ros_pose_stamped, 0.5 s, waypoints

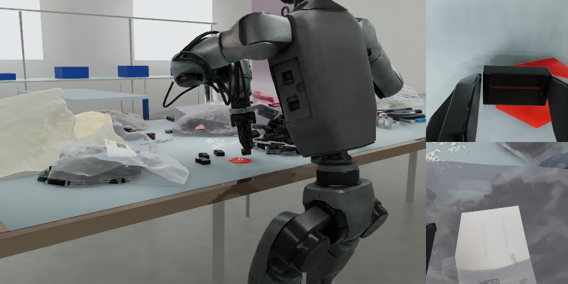R 243 -272 184, 73 33 -60, 40 -92 -2, 82. L 185 14 28, -10 -11 -99, -81 58 2, 37. Camera -640 752 242, 78 -60 -18, -61 -79 0
right_pose: {position: {x: 0.2430, y: -0.2719, z: 0.1844}, orientation: {x: -0.877, y: -0.177, z: -0.436, w: 0.102}}
right_gripper: {position: 0.0817}
left_pose: {position: {x: 0.1851, y: 0.0140, z: 0.0276}, orientation: {x: 0.457, y: -0.886, z: 0.024, w: 0.072}}
left_gripper: {position: 0.0372}

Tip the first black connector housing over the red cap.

right_pose: {position: {x: 0.2431, y: -0.2718, z: 0.1847}, orientation: {x: -0.876, y: -0.177, z: -0.436, w: 0.101}}
right_gripper: {position: 0.0818}
left_pose: {position: {x: 0.1793, y: 0.0191, z: 0.0309}, orientation: {x: 0.503, y: -0.857, z: 0.054, w: 0.101}}
left_gripper: {position: 0.0270}
